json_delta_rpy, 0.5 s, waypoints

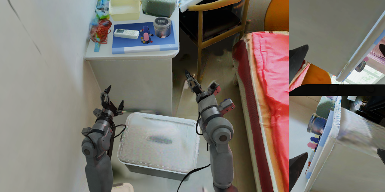R 702 -68 756, 94 33 -9, 7 -45 -89, 101. L 661 267 682, 97 -14 -18, 23 43 88, 101. Camera -4 -4 1635, 56 12 -82, 7 -99 -10

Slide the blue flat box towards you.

{"right": {"position": {"x": 122.1, "y": 44.8, "z": 84.9}, "rotation": {"roll": 2.3, "pitch": 6.7, "yaw": 0.8}}, "left": {"position": {"x": 117.0, "y": 11.9, "z": 69.9}, "rotation": {"roll": -7.3, "pitch": 9.5, "yaw": 0.7}}}
